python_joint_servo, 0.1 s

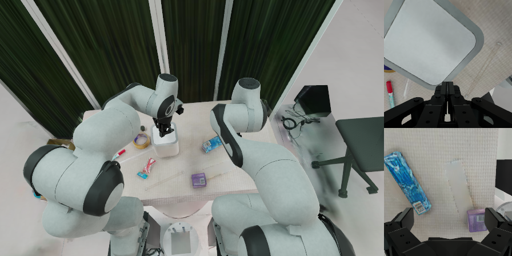R joints 1 -40 0 -153 0 112 44, 330 -246 299, -2 0 -100, -100 -2 2, 85. L joints 3 -10 -28 -135 0 112 -25, 383 83 239, -18 17 -97, -70 -71 1, 1. Camera -141 -44 1125, 53 -2 -85, -3 -100 0
right.servo_j([0.012, -0.692, 0.002, -2.677, 0.005, 1.963, 0.768])
right.gripper.move(0.085)
left.servo_j([0.061, -0.172, -0.497, -2.348, 0.004, 1.953, -0.429])
left.gripper.move(0.001)

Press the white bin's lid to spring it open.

left.servo_j([0.061, -0.151, -0.501, -2.341, 0.015, 1.958, -0.459])
left.gripper.move(0.000)
